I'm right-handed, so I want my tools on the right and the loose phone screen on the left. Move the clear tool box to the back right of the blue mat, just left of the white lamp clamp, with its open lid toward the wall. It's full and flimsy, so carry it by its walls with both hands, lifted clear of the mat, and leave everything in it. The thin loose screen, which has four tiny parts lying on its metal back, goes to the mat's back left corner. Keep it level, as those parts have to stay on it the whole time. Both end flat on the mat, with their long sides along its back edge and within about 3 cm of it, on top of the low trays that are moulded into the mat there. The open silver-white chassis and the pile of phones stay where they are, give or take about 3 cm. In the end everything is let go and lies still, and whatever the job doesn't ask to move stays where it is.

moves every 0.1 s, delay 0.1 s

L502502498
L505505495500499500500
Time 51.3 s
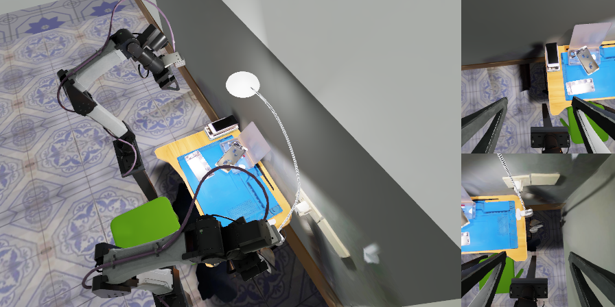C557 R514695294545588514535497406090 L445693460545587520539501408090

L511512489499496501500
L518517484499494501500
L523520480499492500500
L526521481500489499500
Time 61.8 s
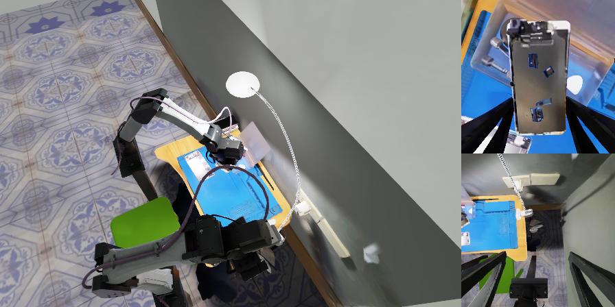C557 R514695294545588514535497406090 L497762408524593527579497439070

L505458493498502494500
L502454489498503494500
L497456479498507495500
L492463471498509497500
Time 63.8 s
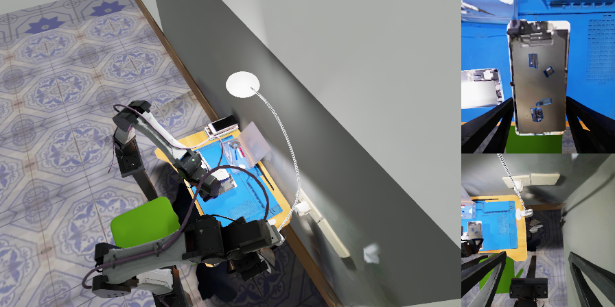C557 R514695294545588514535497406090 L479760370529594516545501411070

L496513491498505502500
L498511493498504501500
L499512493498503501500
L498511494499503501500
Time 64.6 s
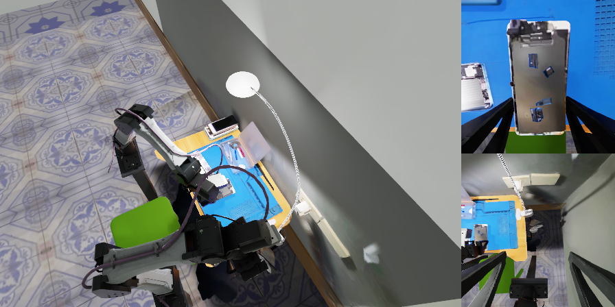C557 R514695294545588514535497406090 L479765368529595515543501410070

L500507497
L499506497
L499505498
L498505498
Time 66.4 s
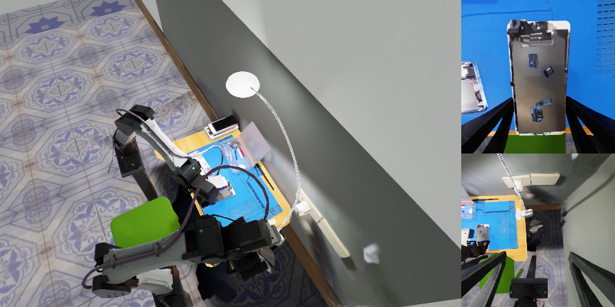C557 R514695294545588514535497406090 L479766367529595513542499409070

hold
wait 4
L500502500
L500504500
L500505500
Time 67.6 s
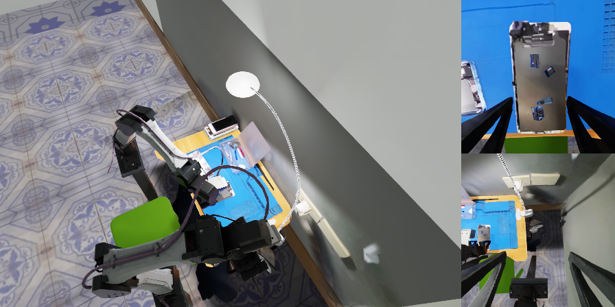C557 R514695294545588514535497406090 L478768369528595515542502409087

L503503495
L503503495
L503503495
R500502504 L506495493497500497500
R500504508 L509486491495500495500
R501510518500500500495 L510479491495500495500
R501516527501500501495 L511471490494500494500
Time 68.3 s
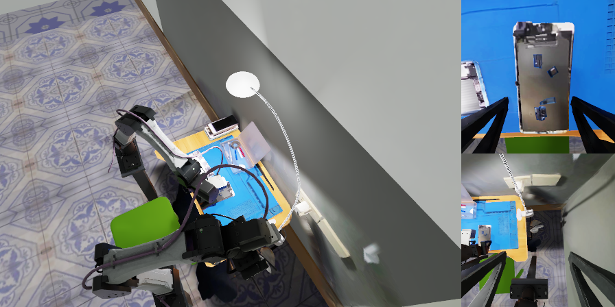C557 R514696297545588515537497407088 L478767368529595514542500409088

R502520534501502501492 L509468497496500495500
R504520536501503500494 L510464501496500495500
R507519535501504500500 L510463504497500495500
R508521534501505500493 L511463510497500495495
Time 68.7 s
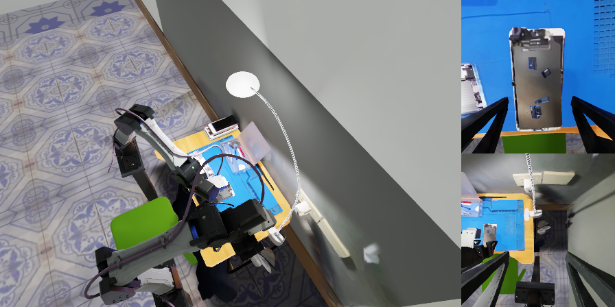C557 R513702309543589518540499409080 L479764367531594511541498409088

R509521535501506499494 L511465517498500495495
R508522537501506499500 L511466521499500496500
R508522538501505499494 L510470527499501496492
R509522538501505499494 L508475532500501497495
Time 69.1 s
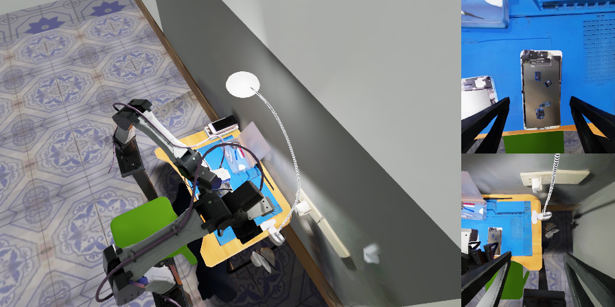C557 R514709321542589518540500408073 L484758373534594510542495409081

R508523538501505499500 L508478535500501497500
R508523539501505499493 L511479535500501496491
R507523539501505499493 L513479534500502496495
R507522539501505499500 L514481534500502496494
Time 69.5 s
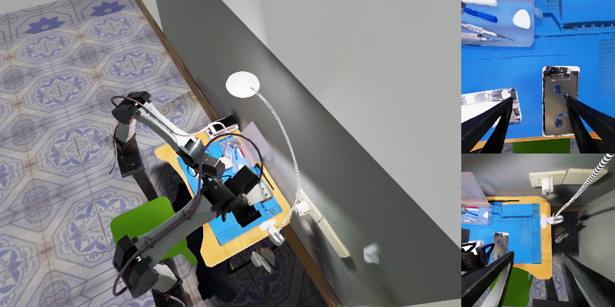C557 R515716334541589518539500408064 L486757385533594512543497410071

R508521539501505499494 L514481534500502496491
R508518540501504499494 L514481535500503495495
R510515542502504498500 L514480534500503495495
R510510544503504497493 L515479534500503495490
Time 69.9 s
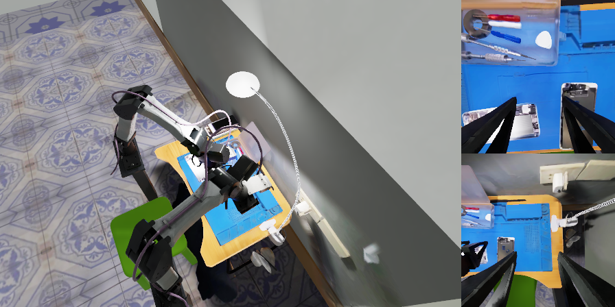C557 R515725347539591516538500408059 L489757398533593513543498410065

R510510545504504496494 L516479533499503495495
R510510545504503497500 L516479533499503495496
R508506531503503497500 L513479521499503494500
R508506531503503497494 L513478521499503494495
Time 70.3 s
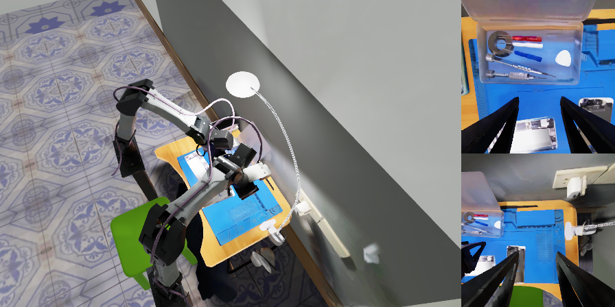C557 R517729360539590519538503408053 L493756410533593513543498410056

R508507533502503497494 L515477523499503494492
R508510542503503497500 L517476529499502494493
R506510532502502498500 L516476523500501494500
R505512531501502499493 L519473524500502492492
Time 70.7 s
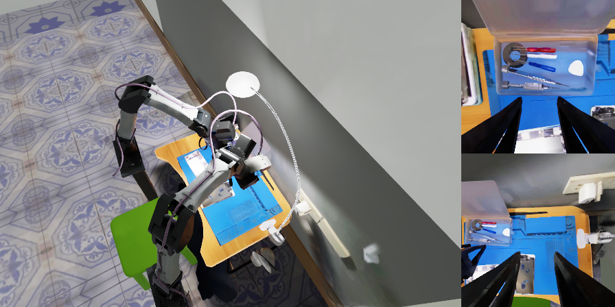C557 R518733371540589521538504407048 L495756418534593513543497410049

R506510533502503498493 L521472524500502492495
R507511542502502498500 L523471529500502492495
R503512530 L521473523500502492500
R503515529500502499494 L518479522500502493495
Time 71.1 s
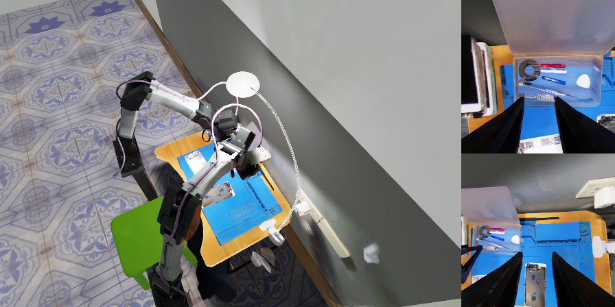C557 R519736382541588523538507408042 L499752427538592513543496410041

R504516529500503499494 L516485520500502495494
R505517534 L517486521500502495500
R501526530499502500500 L517490521500502495495
R498531522497502501500 L514495520500501496500
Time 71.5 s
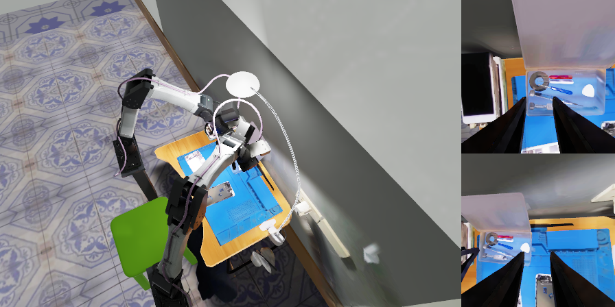C557 R521741393541588525537509408036 L502751433539591513542495409035

R499530516496502501500 L512497515500502497500
R500520511497502500500 L511495508500502496500
R500517506497502500495 L511494505500502496500
R499515502497501500495 L510494503500501496500
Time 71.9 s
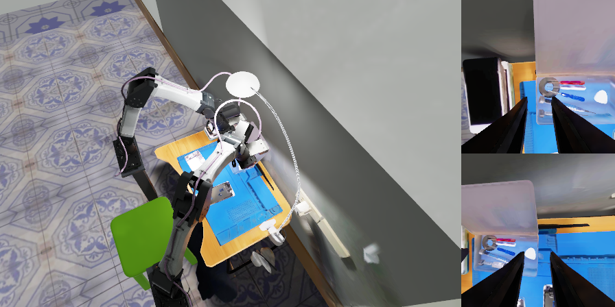C557 R520748397540589523537507407035 L502753437539591513541496409033

R500516502497501500500 L509497503499501496500
R499518502497501500500 L507498503499500497500
R499516502 L506498503
R499514501 L504499502
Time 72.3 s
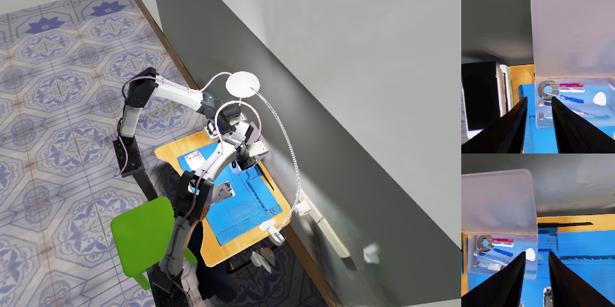C557 R520751397539590521536506407032 L504753437540591512540494409033

R499513500498501499500 L502501502
R498516498497501500500 L501502502
R497518496496501500500 L500503501500500500500
R497518496496501500500 L502500501
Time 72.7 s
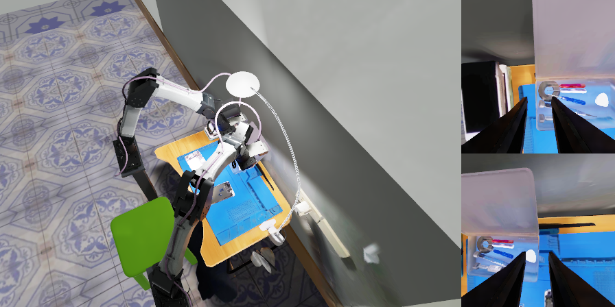C557 R520752398539589522536507407032 L503755437540591512540494409033

R497517496496501500500 L503499501
R498515497496501500500 L503497501
R498514497496501500500 L503496501
R498514497496501500500 L503496501
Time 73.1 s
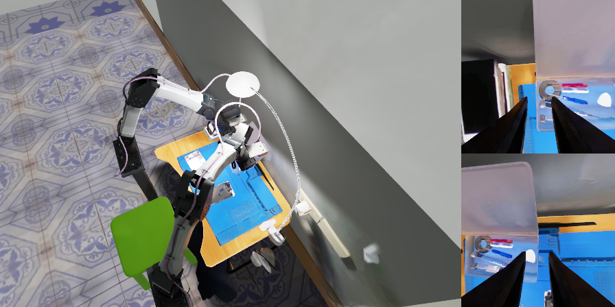C557 R520753397539590521536507407032 L503755437540591512540495409033

R498512497497501500500 L503496501
R498511497497501500500 L503496501
R498511497497501500500 L503496501
R498511497497501500500 L503496501
R498511497497501500500 L503496501
R498511497497501500500 L503496501
R498511497497501500500 L503496501
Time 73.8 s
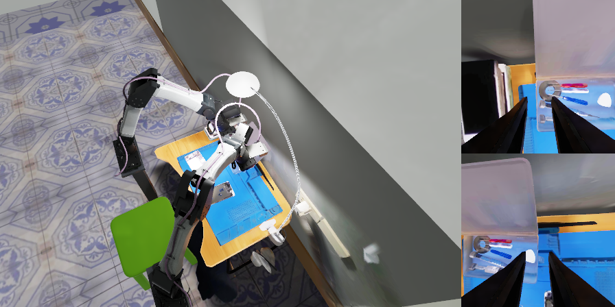C557 R520753397539590521536506407032 L503755438540591512540495409033

R498510497497501500500 L502496501
R499506498 L502496500
R500502499 L503496500
L503496500
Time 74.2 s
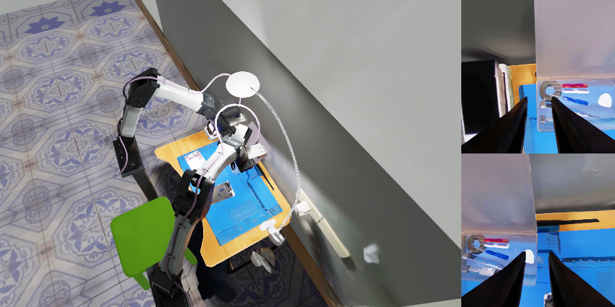C557 R519756397539590519535504407032 L503755438540591512540495409033

L502496500
R501503499 L502498501
R501505500 L502501501
R501510502 L502506502
R501514504 L501513502
R502515504 L499518502
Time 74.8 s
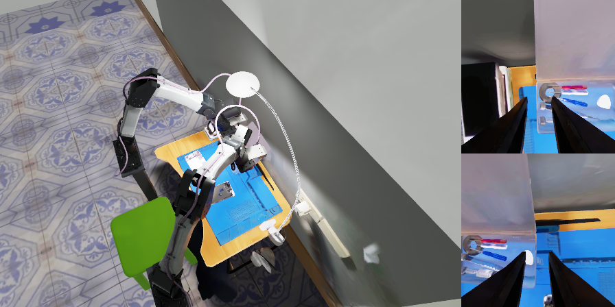C557 R519758397538591518535503406032 L504756438542590513540494409033

R501513504 L498520501
R501509503502500499500 L499515501
R501508503 L500511500
R501508502 L501510500
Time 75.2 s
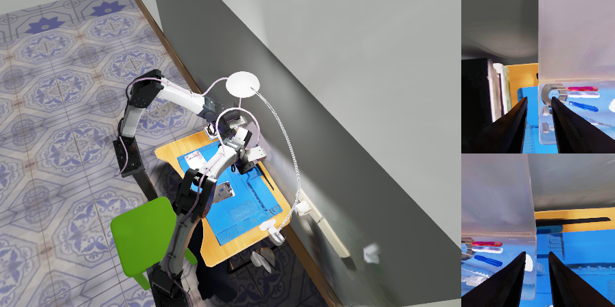C557 R519763397538591518535503406032 L504761438541591513540495409033

R502507504 L500511500
R502506503 L499510500
R501506502 L498509500
R500506501 L498508500
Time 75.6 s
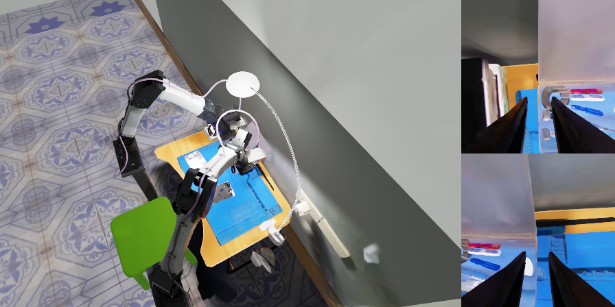C557 R520764398539590519535504407032 L504763439541590513540494409033

R500505500 L499506500
R501503500 L498506500
R500503500 L498505500
R500502500 L498504500
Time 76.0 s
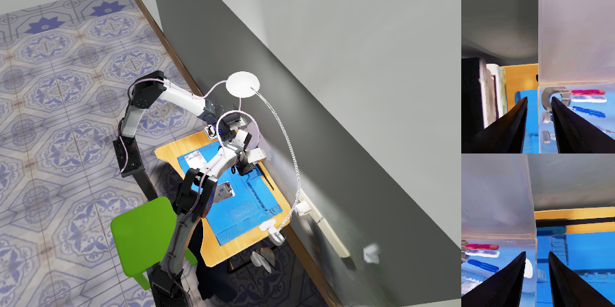C557 R520765398539590519535505407032 L504763439542590513540494409033

R500502500 L497504500
R500502500 L497504500
L497504500
L497504500
L497504500
L497504500
L497504500
L498504499
L499503499
hold
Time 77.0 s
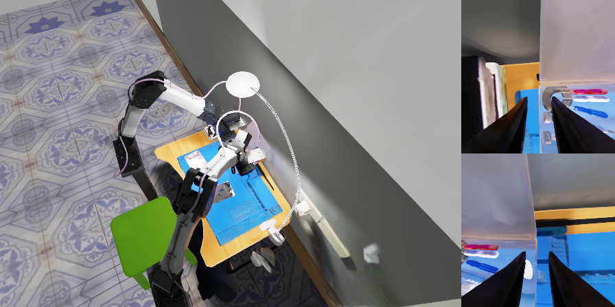C557 R520765398539590519535505407032 L504764439541590513540494409033

hold
hold
L500500500500500500495
L500500500500500500495
R500500500500500500494 L500500500500500500488
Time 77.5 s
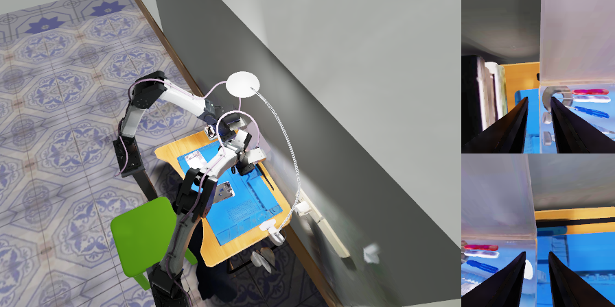C557 R520765398539590519535505407032 L504764439541590513540495409029

R500500500500500500494 L500500500500500500488
R500500500500500500488 L500500500500500500488
R500500500500500500488 L500500500500500500489
R500500500500500500488 L500500500500500500491
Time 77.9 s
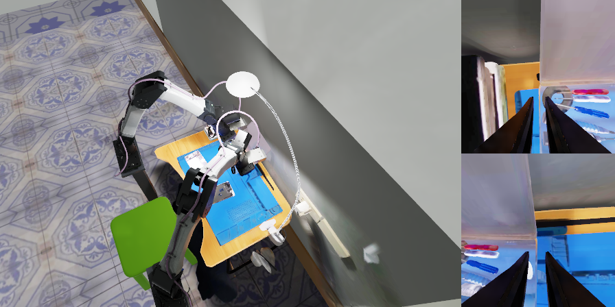C557 R520765398539590519535505407018 L504764439541590513540494409011

R500500500500500500490 L500500500500500500494
R500500500500500500492 L500500500500500500495
R500500500500500500494
R500500500500500500495
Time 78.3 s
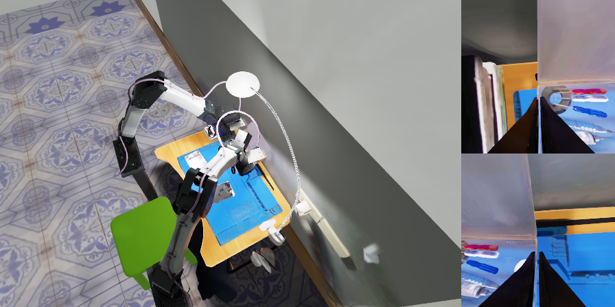C557 R520765398539590519535505407002 L504764438541590511540493409002

hold
L499500500501500500504
hold
R500500500500500500504
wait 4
L499500502
L499500502
L499500502
R501489502502500499500 L502492501501500499500
R502479505503500498500 L505484500501500497500
R503469505504500498500 L505475501501500497500
R503459506505500497500 L506466501501500496500
R503451505505500497500 L506458501501499496500
R503444503505500497500 L506450500501500496500
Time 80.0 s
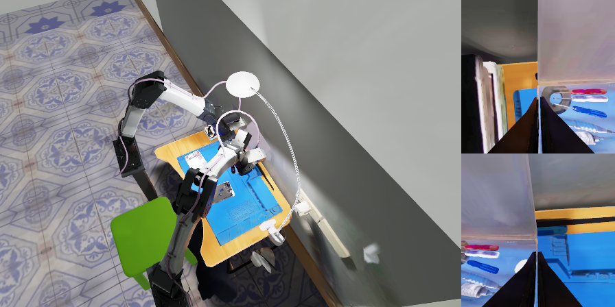C557 R519764398539590519535505407002 L503763438541591511540493409002

R505441497505500497500 L508447495501499495500
R506442490505500497500 L508448488501499495500
R508448479504499497500 L509455477500499495500
R509455472504498497500 L511461467500498495500
